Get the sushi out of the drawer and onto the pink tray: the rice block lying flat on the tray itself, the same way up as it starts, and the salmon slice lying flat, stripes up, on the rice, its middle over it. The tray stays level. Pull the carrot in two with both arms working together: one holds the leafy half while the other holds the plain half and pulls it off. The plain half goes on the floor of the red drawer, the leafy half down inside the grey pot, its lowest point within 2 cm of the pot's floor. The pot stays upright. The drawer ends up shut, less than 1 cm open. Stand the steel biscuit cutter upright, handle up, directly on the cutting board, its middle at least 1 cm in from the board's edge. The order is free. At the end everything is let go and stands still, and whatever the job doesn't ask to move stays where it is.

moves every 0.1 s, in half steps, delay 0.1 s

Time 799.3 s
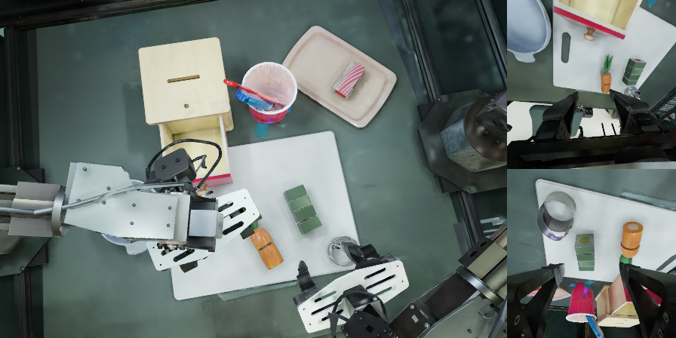C578 R526649244484591538592499540062 L491648251511599495588493547063

R449500465501488503500 L554512511
R457506476499492504500 L545520512
R461512484499494504500 L540526512
R461516490499496504500 L540528512
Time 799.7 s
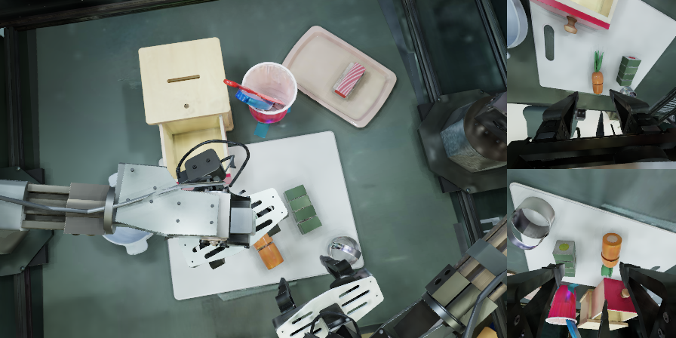C578 R520654239483591539589497546062 L499653252510599495588493547063

R463510491498496506500 L536522511
R470506494496498505500 L525520507
R476502496496498505500 L516516503
R480498497496498505500 L513512500
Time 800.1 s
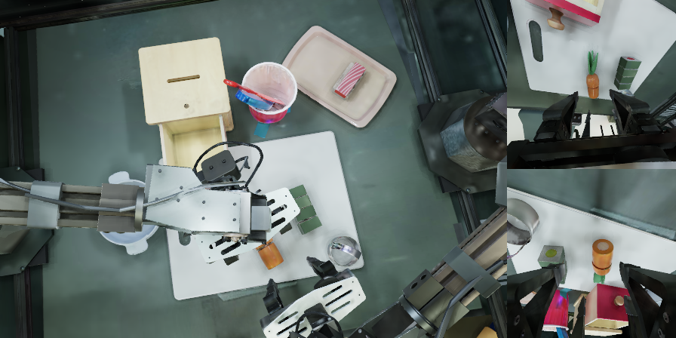C578 R516659239483591539588497547062 L502658253510599495588493547063

R482498498496500505500 L509512499
R484496498 L507514498
R485498499 L505514498
R485500499 L505516498
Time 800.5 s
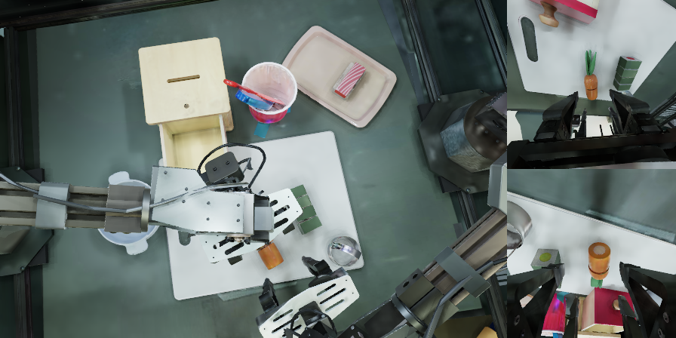C578 R515661239482591538588498547062 L504660252511599495588492548063

R487494500 L501512496
R490490499 L501506498
R494488500 L499504497
R494486500
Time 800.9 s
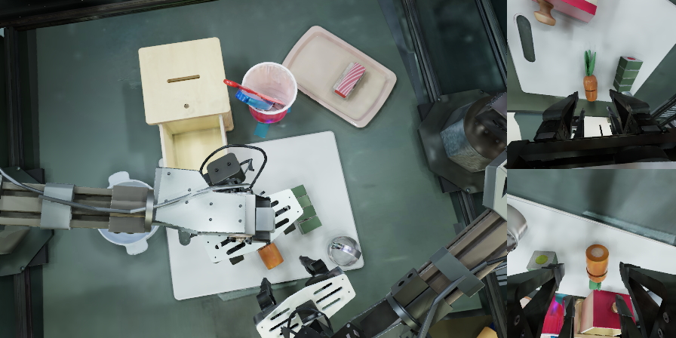C578 R514663239482591538588498547062 L504661252511599495588492548063

R494486500
R494486500
R494486500
R494486500
R494486500
R494486500
R494486500
R494486500
R494486498
R496488499
R496488499
